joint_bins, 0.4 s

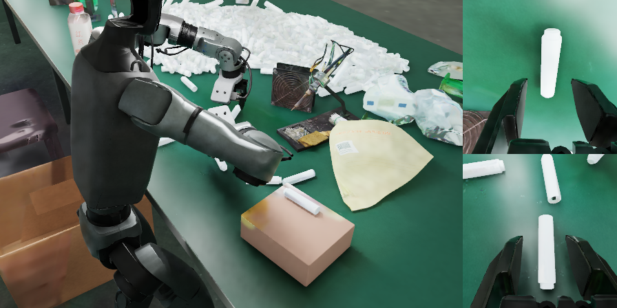R joints -63 -59 77 -27 54 21 7, 201 6 39, 14 74 -65, 98 -20 -1, 40. L joints -91 54 -88 18 11 -11 -69, 334 156 43, 12 10 -99, -62 78 0, 40. Camera -211 -748 693, 40 68 -61, 86 -51 0

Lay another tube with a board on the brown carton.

137 142 134 152 113 115 133 129 128 128 128 129 128 127 128 130
